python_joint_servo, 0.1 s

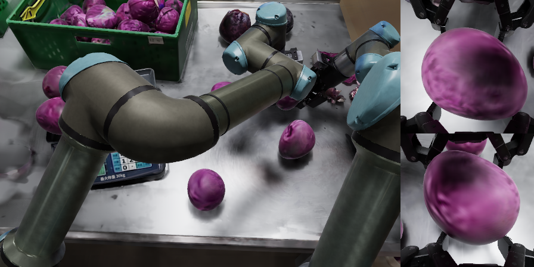R joints 71 -54 88 -113 -59 72, 682 -248 58, 2 54 -84, 100 -5 -1, 70. L joints 49 -42 62 -118 -97 -134, 678 -155 74, 1 -16 -99, -100 -4 0, 81. Camera -6 15 859, 55 6 -83, 6 -100 -3
right.servo_j([1.246, -0.941, 1.533, -1.979, -1.033, 1.256])
right.gripper.move(0.070)
left.servo_j([0.847, -0.728, 1.084, -2.051, -1.685, -2.330])
left.gripper.move(0.081)

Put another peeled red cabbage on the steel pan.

right.servo_j([1.256, -0.951, 1.534, -1.979, -1.027, 1.264])
left.servo_j([0.848, -0.738, 1.089, -2.052, -1.690, -2.326])
left.gripper.move(0.080)
